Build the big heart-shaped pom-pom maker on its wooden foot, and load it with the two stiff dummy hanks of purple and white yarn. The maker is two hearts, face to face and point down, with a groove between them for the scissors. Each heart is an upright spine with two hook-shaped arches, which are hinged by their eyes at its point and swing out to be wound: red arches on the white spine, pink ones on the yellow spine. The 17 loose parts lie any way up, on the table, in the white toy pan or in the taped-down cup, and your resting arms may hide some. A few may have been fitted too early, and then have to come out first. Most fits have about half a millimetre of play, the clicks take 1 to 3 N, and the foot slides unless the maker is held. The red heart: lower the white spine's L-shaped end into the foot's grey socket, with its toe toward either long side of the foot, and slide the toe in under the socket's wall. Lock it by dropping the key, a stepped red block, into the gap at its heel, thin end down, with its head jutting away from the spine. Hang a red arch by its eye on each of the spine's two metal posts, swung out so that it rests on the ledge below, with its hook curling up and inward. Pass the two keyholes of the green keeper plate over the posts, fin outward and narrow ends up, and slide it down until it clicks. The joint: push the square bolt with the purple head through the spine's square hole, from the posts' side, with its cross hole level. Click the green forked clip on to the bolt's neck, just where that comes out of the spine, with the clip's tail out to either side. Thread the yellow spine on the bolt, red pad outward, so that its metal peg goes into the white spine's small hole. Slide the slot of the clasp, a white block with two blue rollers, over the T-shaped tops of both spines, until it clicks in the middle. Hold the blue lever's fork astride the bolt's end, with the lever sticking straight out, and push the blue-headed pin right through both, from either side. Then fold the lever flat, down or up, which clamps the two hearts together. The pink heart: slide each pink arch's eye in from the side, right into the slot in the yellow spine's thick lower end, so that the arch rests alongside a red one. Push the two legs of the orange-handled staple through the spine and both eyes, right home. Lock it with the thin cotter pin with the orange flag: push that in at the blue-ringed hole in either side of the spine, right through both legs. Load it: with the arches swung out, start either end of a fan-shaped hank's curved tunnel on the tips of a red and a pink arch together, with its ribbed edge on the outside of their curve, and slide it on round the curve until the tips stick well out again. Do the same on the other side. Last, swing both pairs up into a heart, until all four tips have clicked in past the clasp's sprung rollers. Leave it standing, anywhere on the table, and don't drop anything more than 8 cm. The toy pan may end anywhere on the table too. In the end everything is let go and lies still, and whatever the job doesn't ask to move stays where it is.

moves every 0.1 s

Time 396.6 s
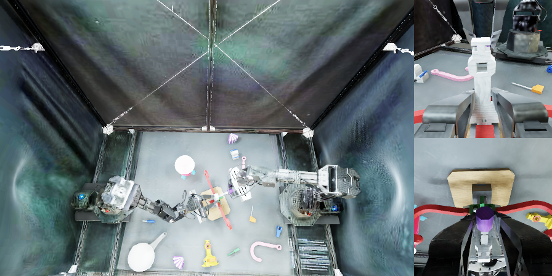C564 R532778314475596488536498407019 L518784307592513536464498593017

R497500498
R497500498
R498500498
R498500498
R498500498
R498499498
R498499499
R498500498
R498500498
R498499498
R498499498
R499500498
R498500498
R495500498
R493501498
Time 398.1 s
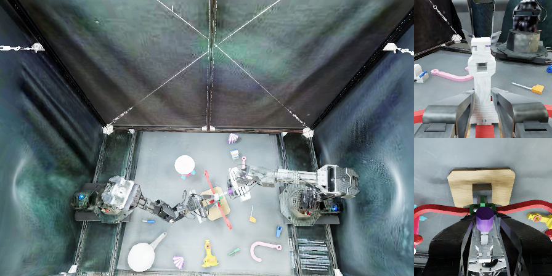C564 R531778314475596488536498407019 L518784307592513536464498593017

R492502498499499500490
R492501497
R491501497
R493501497
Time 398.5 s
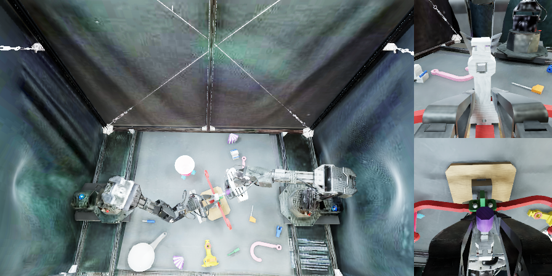C564 R529779313475596487536497407019 L518784307592513536464499593017

R496500499
hold
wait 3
R496500498
R494500498
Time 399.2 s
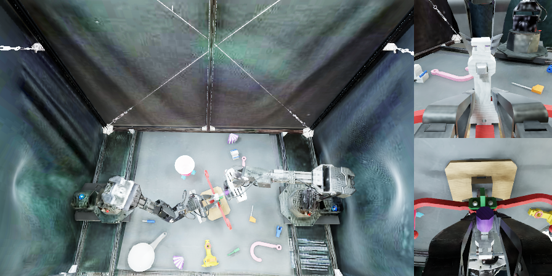C564 R527779312475596487537497407019 L518784308592513536464499593017

R494500498
R494501497
R494501497
R494501498
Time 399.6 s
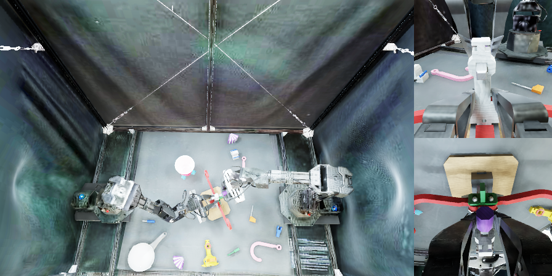C564 R525779311474596487537497407019 L518784308592513536464499593017

R497501499
hold
hold
hold
R496500498
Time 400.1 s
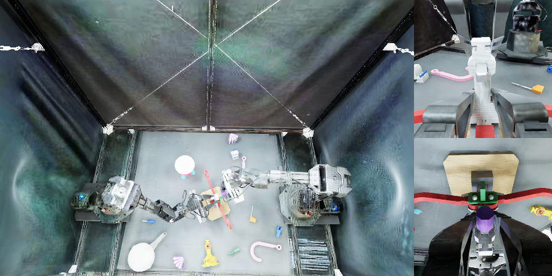C564 R524779311475596487537497407019 L518784308592513536464499593017

R494500497
R493501496
R492500496
R489500495499500502490
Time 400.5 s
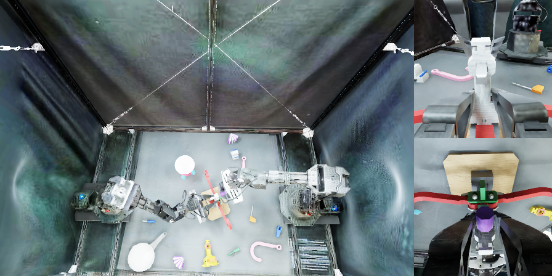C564 R523779311476596488537497407019 L518784308592513536464499593017

R487500493
R490500495
R491499495
R492499496
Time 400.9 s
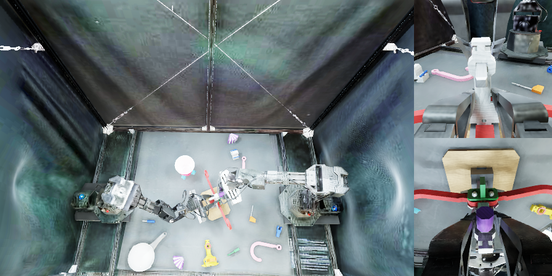C564 R522779310476596487537497407019 L518784308592513536464499593017

R492499496
R494500497
R495500497
R495499497
R495500496
R496500497
R496500497
R496500497
R496500497
R496500497
R496500497
R496500497
R496500497
R495500497
R496500497
R494499496500499500490
R493499495501499498490
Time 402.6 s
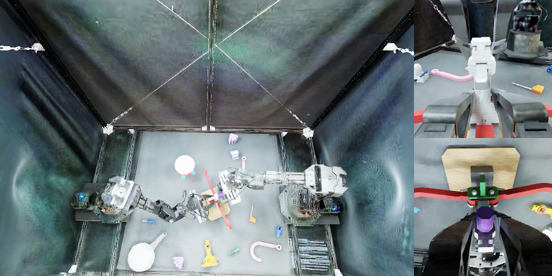C564 R521779310476596487537497407019 L518784308592513536464499593017

R493498495
R495499495
R495499496
R495499495
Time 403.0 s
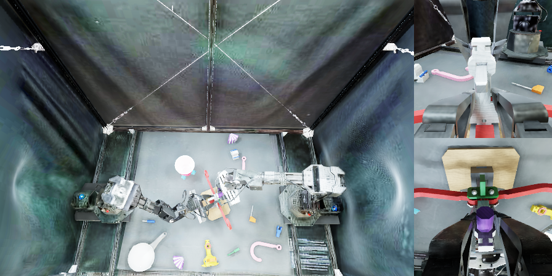C564 R521779310479597488537497407019 L518784308592513536464499593017

R495499495
R495499496
R494499495
R494499495
R494499495
R495499495
R495499495
R495499495
R495499495
R495499495
R495499495
R495499495
R495499495
R495499495
R497500496
R499501498500500501490
R501502500501500500490
R501501499501500500520
R500501499500500500520
R500502499500500500516
hold
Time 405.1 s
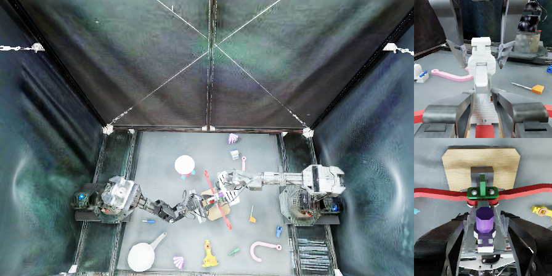C564 R521779309479597489537497407037 L518784308592513536464499593017

hold
hold
R502500499
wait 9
L500499500
L499498500
L499498500500500500517
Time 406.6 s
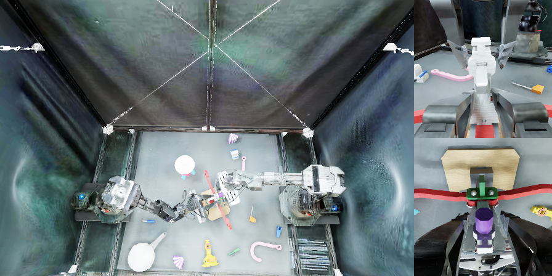C564 R521779309479597489537497407037 L518784308592513536464499593019

L499497499500500500517
L499498500501500500512
L499498500
L499498499
L499498499
L499498499
L500498499
L499498499
L499498499
L499498499
L499498499
L499498500
L499498499
L500498499
L500498498
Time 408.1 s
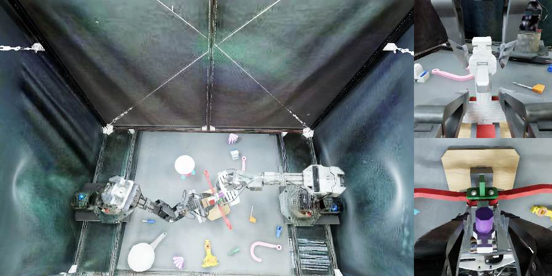C564 R521779309479597489537497407037 L518784308592514536464498593033

L500498498
L500498499
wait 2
L500498499
hold
L500498499
L501498499
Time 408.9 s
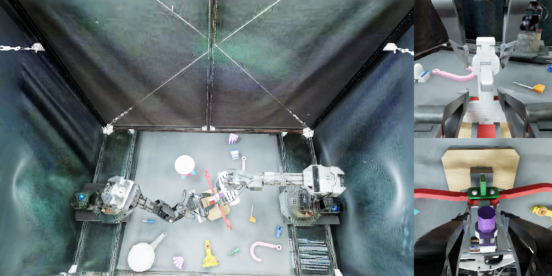C564 R521779309479597489537497407037 L518784308592514536464498593033

hold
L501498499
R503487502 L487497493
R506474503 L473496488
R504476503 L476496486
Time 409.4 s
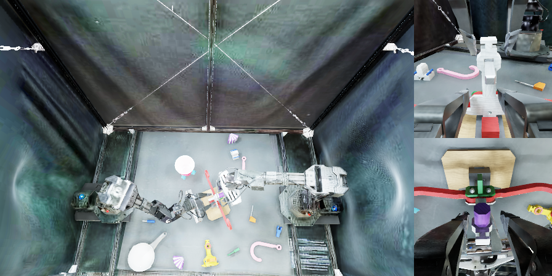C564 R522775309480597489538497407037 L513783307592513537463497593033

R502470505500500501513 L474494484499501499500
R502466505500500500513 L470491486500500498500
R501472505500501500508 L478492489
R495478503502501497500 L484483489500500498500
